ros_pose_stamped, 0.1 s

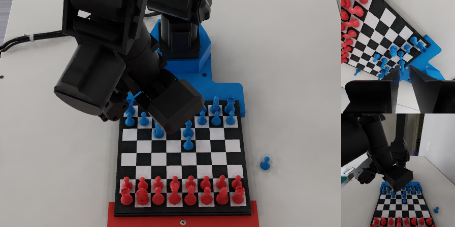R 134 -40 78, -14 21 -97, -81 -59 -1, 16. Camera 582 -33 659, -58 2 -81, 3 100 0
pose: {position: {x: 0.1339, y: -0.0400, z: 0.0779}, orientation: {x: -0.885, y: 0.448, z: 0.113, w: 0.062}}
gripper: {position: 0.0161}

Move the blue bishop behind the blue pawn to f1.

pose: {position: {x: 0.1517, y: -0.0040, z: 0.0762}, orientation: {x: -0.886, y: 0.445, z: 0.114, w: 0.070}}
gripper: {position: 0.0158}
